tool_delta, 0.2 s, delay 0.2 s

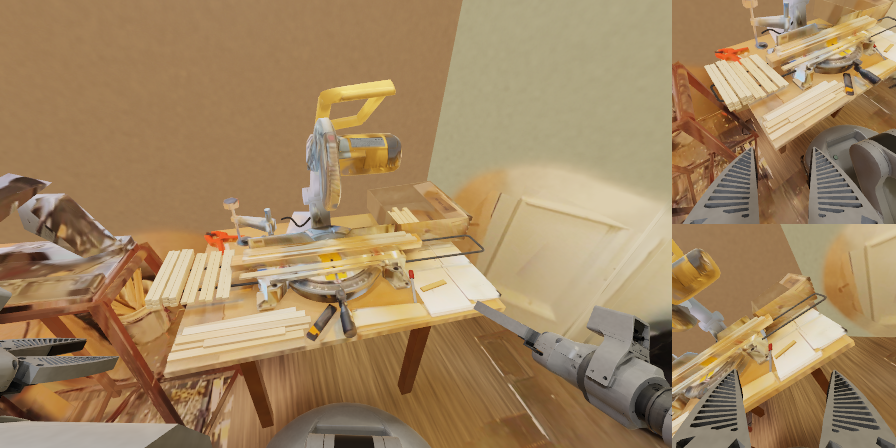R 351 483 368, -19 46 87, 86 50 -7, 119. L -406 425 255, 23 79 57, 93 0 -38, 72. Base. Camera 636, 0 55 83, 100 0 0

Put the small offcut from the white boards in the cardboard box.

R500500500 L500500500500500500499 B519506486
